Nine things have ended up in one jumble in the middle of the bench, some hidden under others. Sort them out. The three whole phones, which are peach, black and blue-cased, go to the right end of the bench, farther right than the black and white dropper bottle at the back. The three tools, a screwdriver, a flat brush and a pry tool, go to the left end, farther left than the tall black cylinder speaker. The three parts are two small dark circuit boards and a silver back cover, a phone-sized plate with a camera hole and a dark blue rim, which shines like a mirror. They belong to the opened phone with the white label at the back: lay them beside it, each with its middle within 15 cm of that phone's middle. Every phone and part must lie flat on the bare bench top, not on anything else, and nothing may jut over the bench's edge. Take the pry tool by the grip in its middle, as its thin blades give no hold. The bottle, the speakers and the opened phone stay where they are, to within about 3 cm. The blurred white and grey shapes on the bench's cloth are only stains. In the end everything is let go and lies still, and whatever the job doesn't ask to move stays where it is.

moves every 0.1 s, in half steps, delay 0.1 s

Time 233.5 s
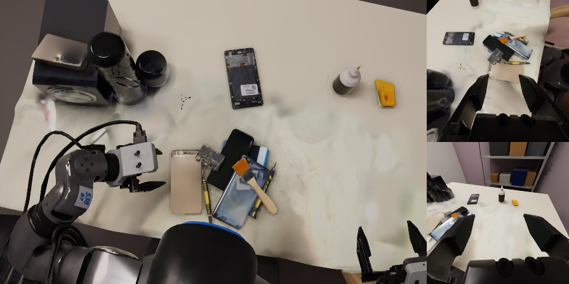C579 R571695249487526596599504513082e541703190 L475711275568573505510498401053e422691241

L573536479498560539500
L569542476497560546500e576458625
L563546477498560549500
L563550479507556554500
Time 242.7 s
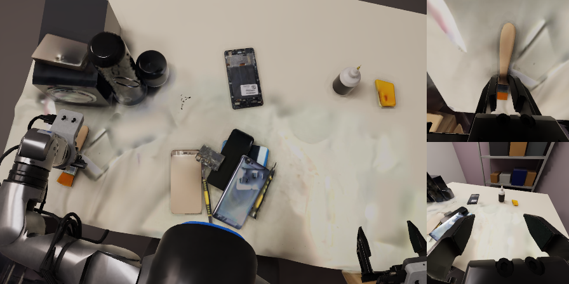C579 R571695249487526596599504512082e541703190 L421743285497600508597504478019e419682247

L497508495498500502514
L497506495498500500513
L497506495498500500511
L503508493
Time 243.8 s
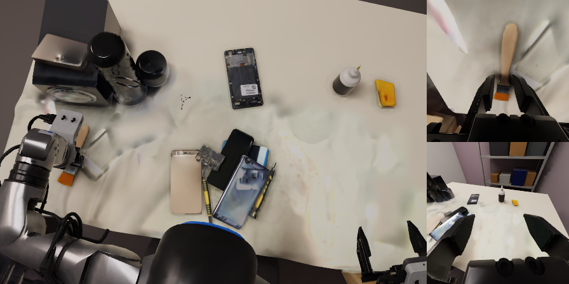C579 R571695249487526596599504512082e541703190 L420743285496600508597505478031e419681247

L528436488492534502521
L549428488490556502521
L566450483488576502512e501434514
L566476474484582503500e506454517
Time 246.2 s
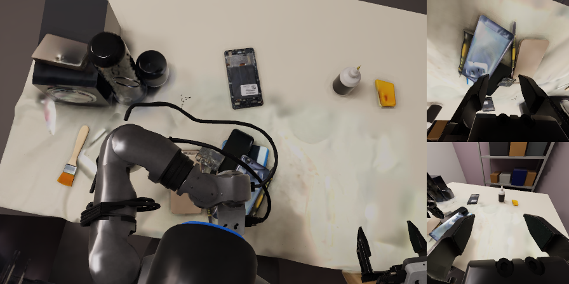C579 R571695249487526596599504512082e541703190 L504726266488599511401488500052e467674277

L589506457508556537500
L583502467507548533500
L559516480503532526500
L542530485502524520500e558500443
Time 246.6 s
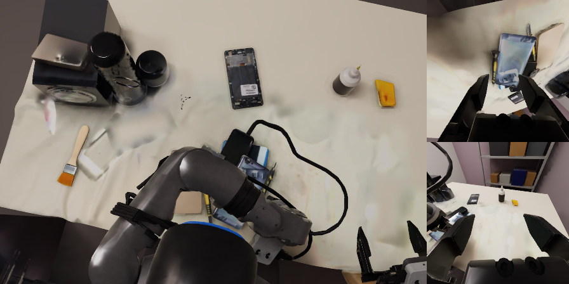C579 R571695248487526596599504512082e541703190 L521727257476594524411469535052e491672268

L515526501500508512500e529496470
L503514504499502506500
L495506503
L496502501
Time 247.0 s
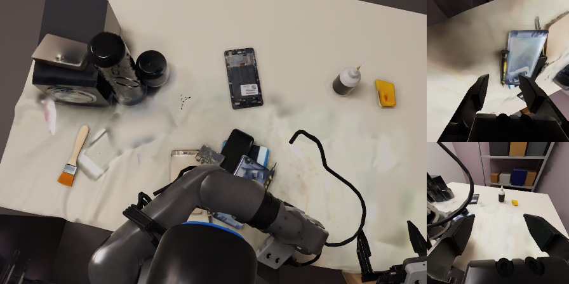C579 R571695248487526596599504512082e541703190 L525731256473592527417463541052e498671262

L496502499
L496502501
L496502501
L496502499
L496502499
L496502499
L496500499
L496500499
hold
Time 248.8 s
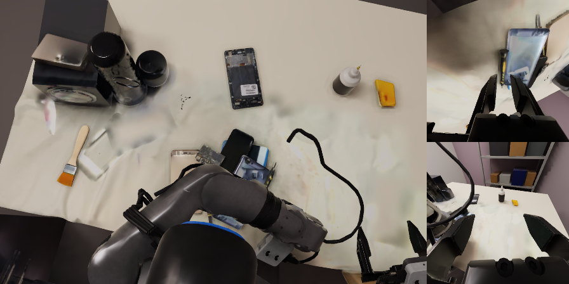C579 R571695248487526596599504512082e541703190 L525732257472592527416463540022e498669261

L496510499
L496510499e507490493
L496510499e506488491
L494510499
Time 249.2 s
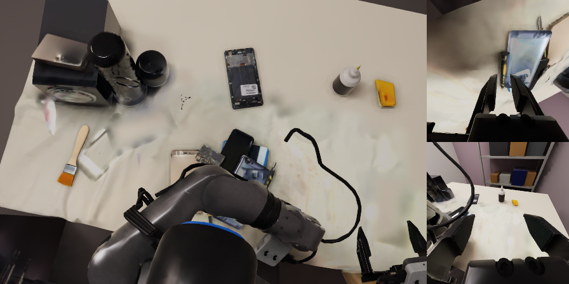C579 R571695248487526596599504512082e541703190 L524733257472592527416463540022e499669261

L494512499
L496510501
L496510499
L496510499
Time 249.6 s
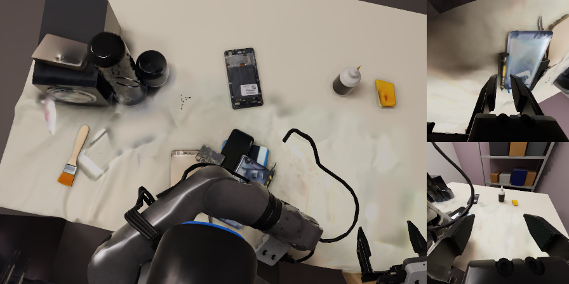C579 R571695248487526596599504512082e541703190 L524734257472592526416463540022e499667260

L496510501e505496493
L496510501e506496491
L494510501498498502500
L494510501
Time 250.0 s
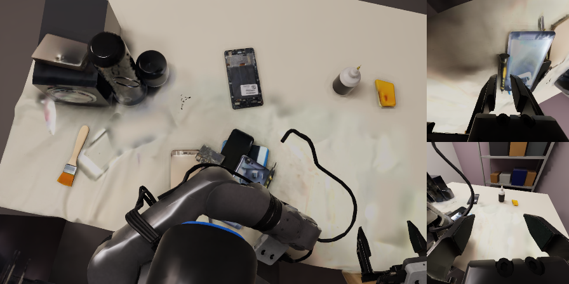C579 R571695248487526596599504512082e541703190 L523736257472592526416463540022e500667259

L496510503
L496510501
L496510501
L498510500
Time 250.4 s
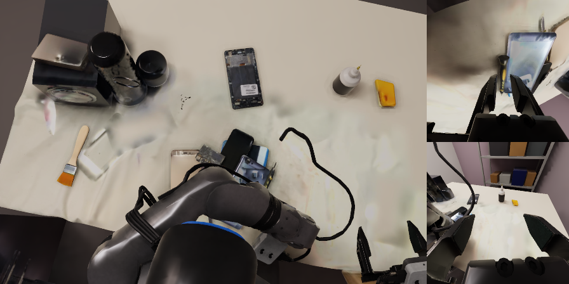C579 R571695248487526596599504512082e541703190 L522737258471592525416463540022e500668259

L496510503
L496510503
L497510505
L496510503
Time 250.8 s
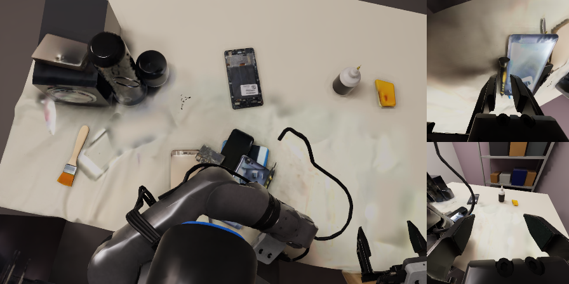C579 R571695248487526596599504512082e541703190 L522738257471592525416463540022e500668260

L497510505
L499510504
L499510504502498502500
L499508504
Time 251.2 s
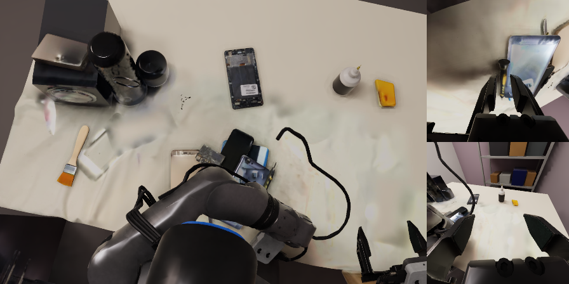C579 R571695248487526596599504512082e541703190 L521739257470592524416463540022e499669260

L499508504
L497508505
L497510505
L497510505
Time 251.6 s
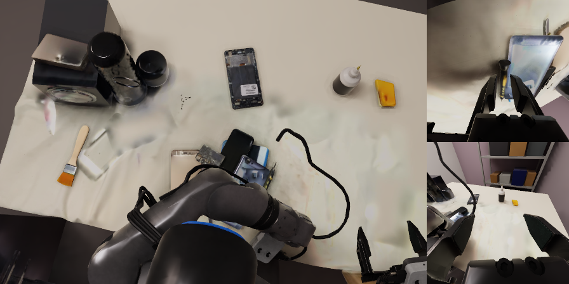C579 R571695248487526596599504512082e541703190 L521740258470592525416462539022e500670259

L499508504
L499508504
L499510504
L497510505
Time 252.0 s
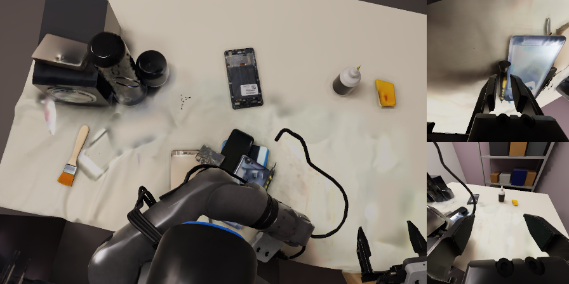C579 R571695248487526596599504512082e541703190 L521741258469592525416462539022e499671259

L499508504
L498508502
L496510503
L496510503
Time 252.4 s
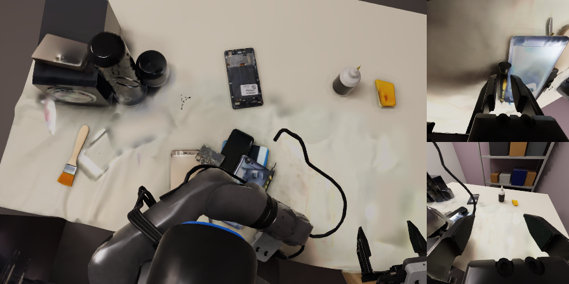C579 R571695248487526596599504512082e541703190 L520742258469592525416462539022e499671259

L500500500
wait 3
L500502500500500500478
L500502500500500500478
L502502500500500498487
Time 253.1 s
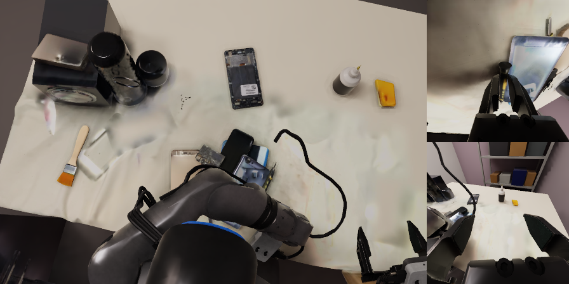C579 R571695248487526596599504512082e541703190 L520742258469592525416461539014e499671259

L502502500500500498487
L500502500500500500487
L505488497
L511472496
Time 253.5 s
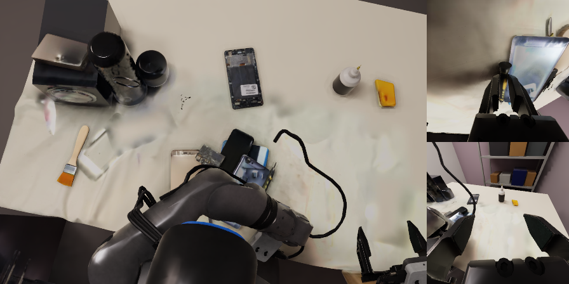C579 R571695248487527596599504512082e541703190 L520742258469592525416461538013e499670259

L511430496
L505400493
L500428488
L497472484494500501490
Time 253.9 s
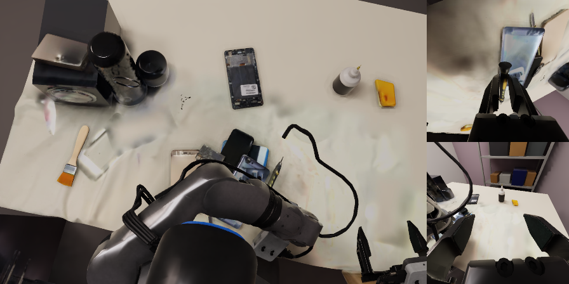C579 R571695248487527596599504512082e541703190 L522730260470591527416461538013e499663260

L498498490
hold
hold
hold
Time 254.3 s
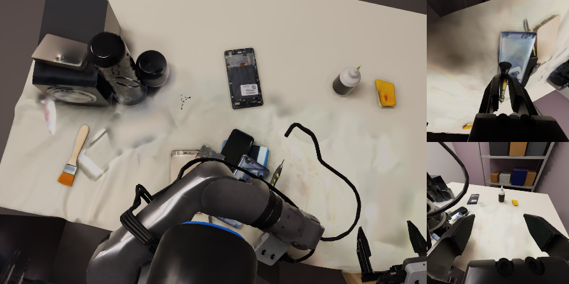C579 R571695248487527596599504512082e541703190 L522728258470592526416461539013e498661261

L478498502494502499490
L456500505490506500490
L409502506482516500490
Re500488482 L380504510477522498490
Re500486478 L352504516475526499490
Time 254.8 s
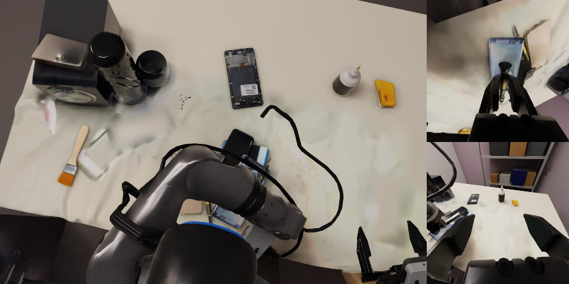C579 R572695248488527595599503512082e541703189 L512727260472594519416466543013e490657267

R495496503 L344506507473530499490
R487496509503490495500 L341506510475526499490e350484536
R481502508500484490500 L341506512477522497490e334494515
R469512510497472476500 L342508514483514495490
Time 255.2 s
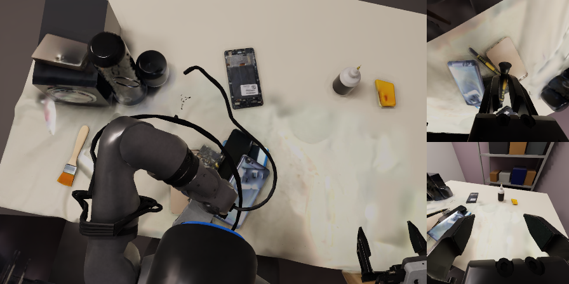C579 R571695249487528595599502513082e541701187 L486727265477597508419476554013e466652275

R462520514495464466500e502486481 L341506520489506494490
R460528514494460458500e506482480 L342506524495496495490e330514414
R454530515493456456500 L340508524495488495490e350532392
R455528519497454456500 L343510532501476496490
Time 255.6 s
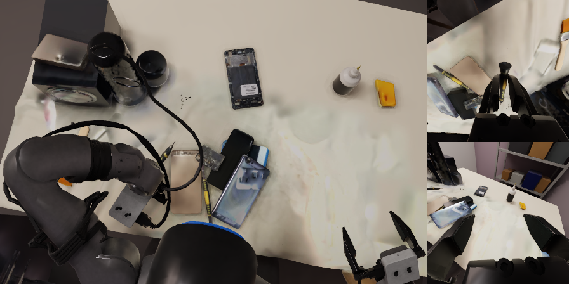C579 R564698251472533590592484535082e542699185 L459728270485599503415485551013e435652266

R454530515497450456500 L351506542507468494490
R456530515500448457500e528484498 L353506542509458492490
R456532513502448459500e534480497 L352504544511450492490
R454532515502448459500 L360504547510448490490
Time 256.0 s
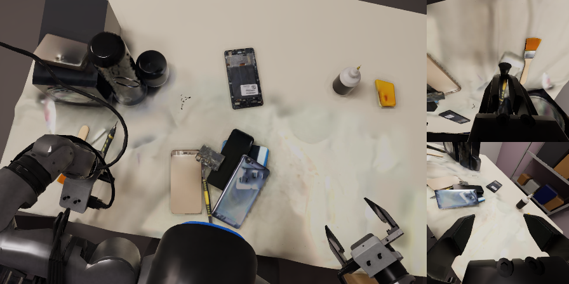C579 R556703254456543579571463560082e546698186 L434729278492600506404491527013e420657249

R455532517502448459500 L365502550512446489490
R456532515501446457500 L384520542508452490490
R456534513500444457500e549476521 L399540535508458490490
R456534513501444457500e554470524 L437554523507474494490
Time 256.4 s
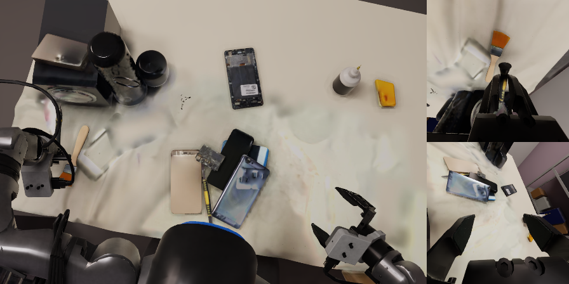C579 R548707257444554563537448577082e552697189 L413731285497600509400498496013e420659249

R452536514501442457500 L466558515507486496490e511538533
R448534517504442460500 L488548511506494499490e503538516
R450536516504440460500 L499536515506498499490
R452540514500438459500e546476566 L506510527510500498490
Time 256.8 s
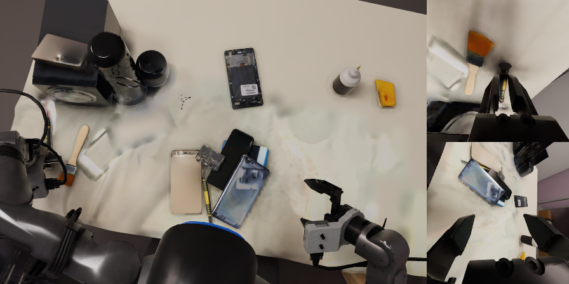C579 R539712261440567544494442581082e560693197 L407742285498600508401499488013e422663256

R450542514500436459500e544472577 L500506510
R448544515498434462500 L500506508504502501514
R442544518499434465500 L500506508504502501513
R444548513495434464500 L500504508502504502510
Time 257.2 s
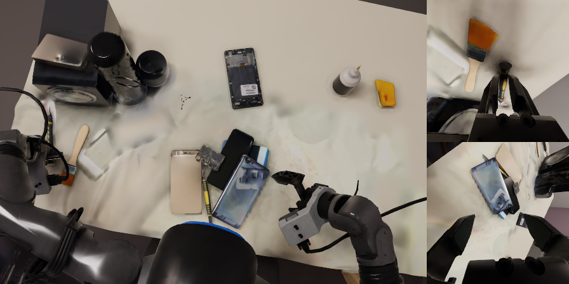C579 R529718264444580522450447568082e566690211 L408742288499599512401501488020e423664257

R444548513493436467500e487494609 L494504489
R459540510492450473500e490484590 L491490487
R475536505492464479500 L492476489
R488522502494482491500 L491454487
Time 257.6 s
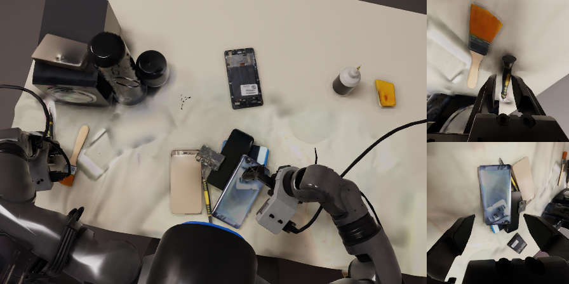C579 R519724267455589501421460546082e565690229 L409741290500599514401502488025e422664257

R497508505499492494500 L493440487495500503500
R504500507e513474512 L493446483493500504500
R500494510e515468513 L494460481491502504500
R500494508 L494482483491502504500
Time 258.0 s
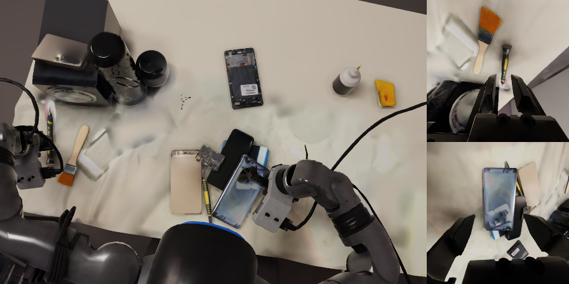C579 R519727267459591496417464542082e564689232 L408731290500599515401502488025e421659252

R493494506 L495494487495502503500
R496492509 L496502491
R498490511 L497502495
R498490511 L495502495
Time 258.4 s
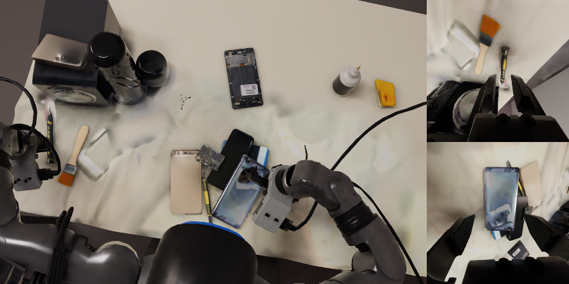C579 R518727266459591495416465542082e565687233 L408729289500599513401501488025e420659251

R498490511 L497502495
R498490511 L497502495
R498490511 L497502495
R498490511 L497502495
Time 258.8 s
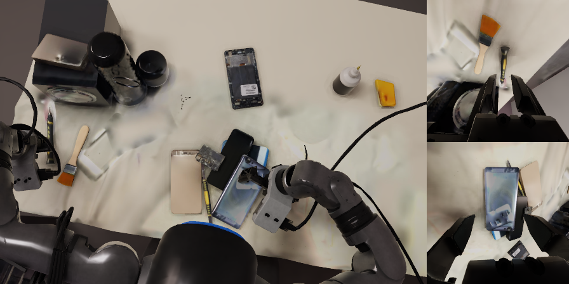C579 R518727266459591496416465542082e565686233 L408729289499599513401501488025e420659251

R500492508 L497502496
R499494506 L497502495
R499496504 L497502495
R498496502 L497502495
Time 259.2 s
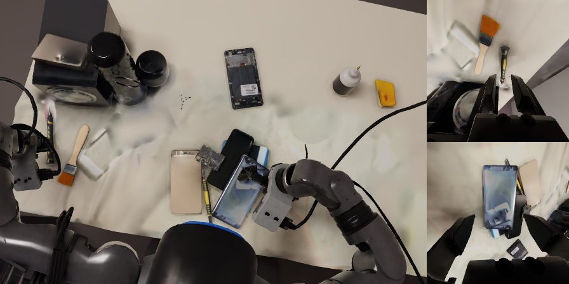C579 R518727267459591497416464542082e565686233 L408729289499599513401501488025e420659251

R498496502 L497502495
R498496502 L497502495
R500496502 L497502496
R500496502 L497502496
R500498502 L498502498
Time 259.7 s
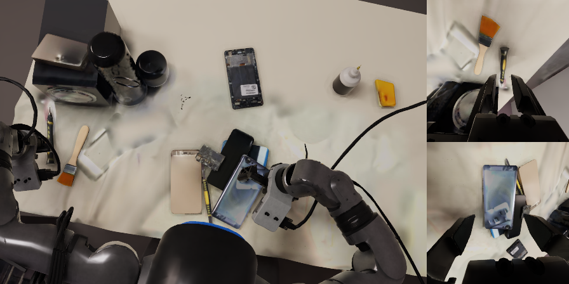C579 R518726267459591497417464541082e565687233 L408729289499599513401500489025e420659251

R498498502 L497502496
R498498502 L497502496
L495502497
L497502496
L497502496
L497502496
L497502496
L497502496
L497502496
L497502496
R492516502503502504500 L495502497
R485534505505504505500 L497502496
R481554508505502503500 L497502496
R486566513 L497502496
R489558508 L497502496
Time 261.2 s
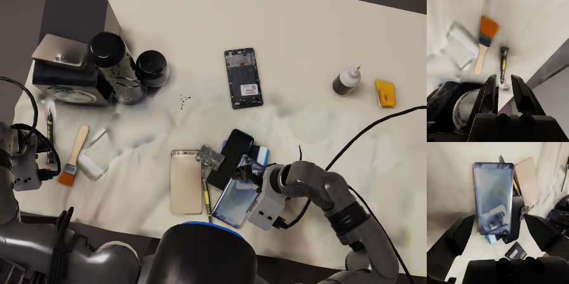C579 R514731268454589499420458542082e563690233 L408729289499599513401500489025e420659251

R499548504501500494500 L497502496
R504528499501500494500 L497502496
R506520499501502494500 L497502496
R506518499501504494500 L497502496
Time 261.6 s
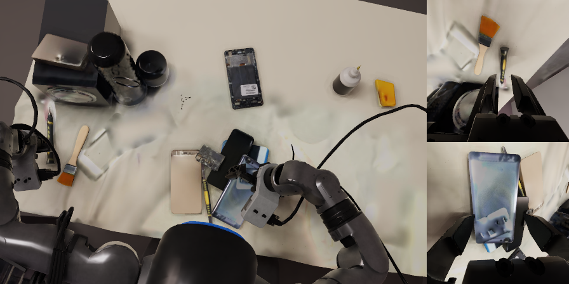C579 R512736269453588499419458540082e561692234 L408729289499599513401500489025e420659251

R504518499501504494500 L497502496
R504518499499504494460 L497502496
R506518499499504494460 L497502496
R505510495499502496460 L497502496
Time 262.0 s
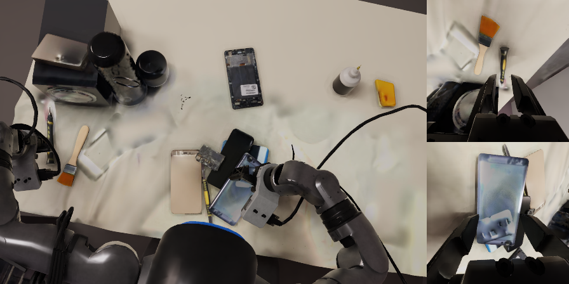C579 R513736270454589500419458541058e561692234 L408729289499599513401500489025e420659251

R507510494499502496460 L497502496
R505508495501500496464 L497502496
R504506497501500496481 L497502496
R506506499 L497502496
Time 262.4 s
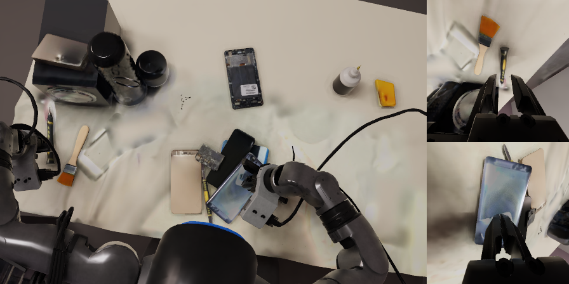C579 R513737269454589500420459543001e561692233 L408729289499599513401500489025e420659251

R506506499 L497502496
R505506497 L497502496
R505506497 L497502496
R505494497 L497502496
R506482499 L497502496
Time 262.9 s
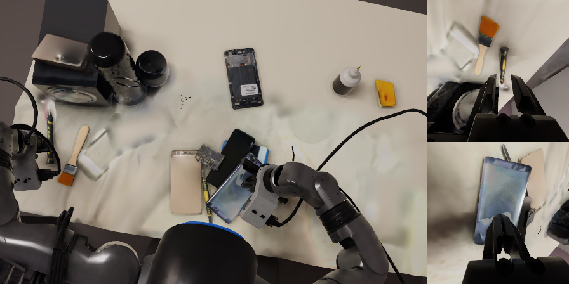C579 R513736269454589500420459543000e561692233 L408729289499599513401500489025e420659251

R506454499
R500428498
R495424495
R494434493
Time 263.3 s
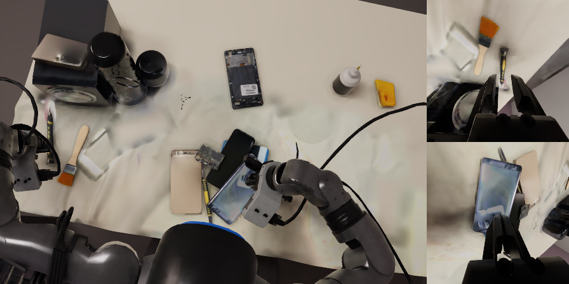C579 R514728270457590502418461542000e562689234 L408729288499599512401500489025e420659251

R496462493
R498484492e509480504
R499496494e507486503
R498500492
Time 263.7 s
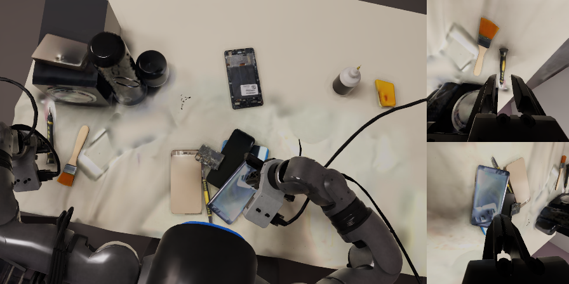C579 R514722270457590502418460542000e564686235 L408729288499599512401500489025e420659251

R494502493
R497500495
R497500495
R497500495
R497500495
R499500494
R497500495
R497500495
R497500495
R497500495
R497500495
R499500496
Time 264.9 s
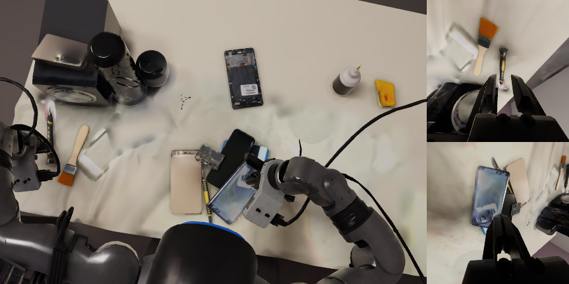C579 R514722270457590501419460542000e564685235 L408729288498599512401500489025e420659251

hold
hold
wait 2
R506512501498508498540
R513522502496514499540
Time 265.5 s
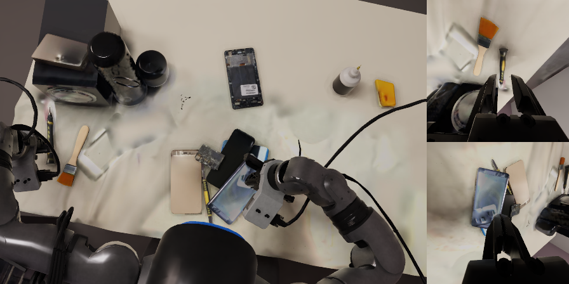C579 R513722269456590501419460542005e564686235 L408729288498599512401500488025e420659251

R518532507493522497540
R525538511495526495540
R525540513498526492538
R525538511498524492523
